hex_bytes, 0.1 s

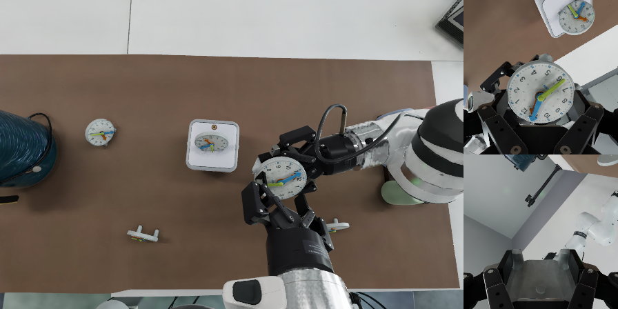R 70 423 22, -96 2 -27, 22 63 -75, 68. L 91 392 -2, 4 75 67, -84 -34 43, 86. Camera 765, 1 99 14, 100 -1 0

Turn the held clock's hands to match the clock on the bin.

8008087FF804804805749800800800800800800069
